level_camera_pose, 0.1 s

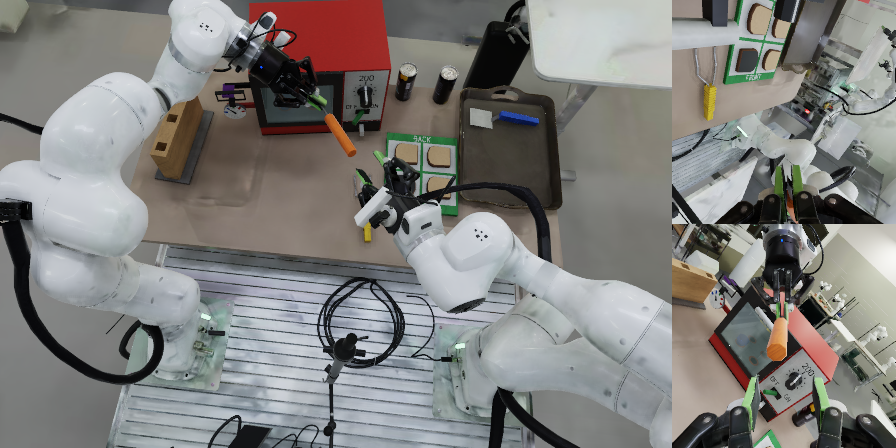R 86 826 482, -43 14 89, 60 -70 40, 50. L -21 846 650, 80 50 -33, 60 -71 38, 5. Camera 1170, 2 92 39, 100 -2 0
R522706370457514589560430540050 L495711413580550467560429538005

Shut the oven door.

R522707370457514589560430540050 L497712414581549467559429539000
